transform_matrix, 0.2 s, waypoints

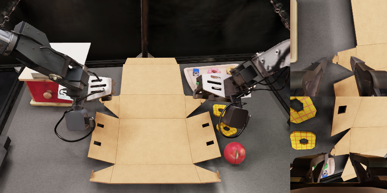R 171 -152 58, 45 35 -82, -10 93 34, 45. L 197 142 50, 42 -29 -86, -20 -95 23, 44. Camera -314 55 530, 73 -6 -69, -8 -100 0
right matrix: -0.889 -0.102 0.447 0.171 0.068 0.935 0.348 -0.152 -0.453 0.340 -0.824 0.058; gripper: 0.045
left matrix: 0.885 -0.202 0.419 0.197 -0.078 -0.953 -0.294 0.142 0.458 0.228 -0.859 0.050; gripper: 0.044

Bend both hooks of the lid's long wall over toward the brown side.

right matrix: -0.892 -0.098 0.441 0.174 0.061 0.941 0.333 -0.155 -0.448 0.324 -0.833 0.045; gripper: 0.046
left matrix: 0.886 -0.197 0.419 0.199 -0.070 -0.952 -0.299 0.142 0.458 0.235 -0.857 0.049; gripper: 0.046
